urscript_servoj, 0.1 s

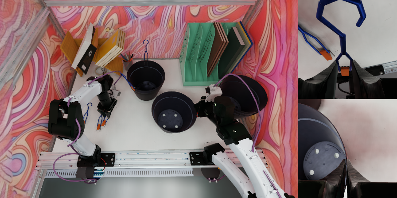R joints 16 35 38 -30 0 13, 234 -229 187, 85 24 -47, 17 -97 -19, 1. L joints -11 98 69 -67 2 11, 235 262 69, -11 -2 -99, -36 -93 6, 23. Camera -111 15 849, 50 0 -86, -1 -100 -1
servoj([0.2823, 0.6153, 0.6596, -0.5309, 0.0002, 0.2298]) # right
rq_move(251) # right
servoj([-0.1834, 1.7073, 1.2027, -1.1721, 0.0417, 0.1896]) # left
rq_move(192) # left

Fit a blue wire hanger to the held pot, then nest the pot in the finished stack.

servoj([0.2817, 0.6222, 0.6752, -0.5423, -0.0061, 0.2303]) # right
rq_move(255) # right
servoj([-0.2026, 1.5401, 1.1887, -1.1495, 0.1963, 0.2719]) # left
rq_move(255) # left
